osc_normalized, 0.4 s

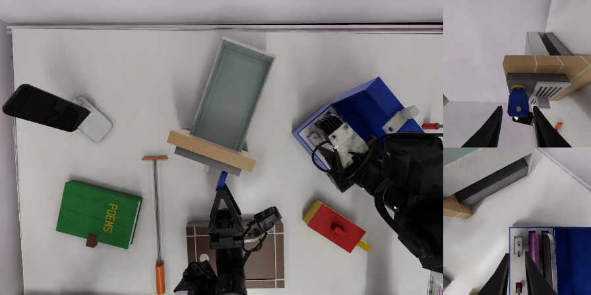R 501 -203 101, 37 33 -87, 66 -75 0, 25. L 407 16 143, 99 10 1, 1 0 -100, 46. Camera 537 8 599, -8 2 -100, 0 -100 -2

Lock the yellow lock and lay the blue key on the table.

[0.000, 0.000, 0.000, 0.000, 0.000, 0.000, 0.50, 0.040, 0.003, -0.003, 0.000, 0.000, 0.000, 0.01]
